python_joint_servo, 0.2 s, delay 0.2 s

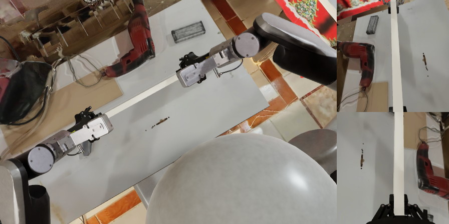R joints 21 67 -25 -123 13 30 59, 358 -141 164, 25 56 -79, 95 1 31, 17. L joints -14 48 13 -124 10 32 -79, 358 139 161, 25 -57 -78, -95 -1 -30, 17. Camera 156 22 965, 15 -8 -98, -49 -87 0
right.servo_j([0.367, 1.173, -0.431, -2.154, 0.219, 0.524, 1.036])
right.gripper.move(0.017)
left.servo_j([-0.236, 0.838, 0.219, -2.158, 0.178, 0.564, -1.382])
left.gripper.move(0.017)

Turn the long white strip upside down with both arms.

right.servo_j([0.594, 1.118, -0.576, -2.049, 0.308, 0.679, 1.297])
right.gripper.move(0.000)
left.servo_j([-0.523, 1.030, 0.504, -2.081, -0.155, 0.745, -1.384])
left.gripper.move(0.000)
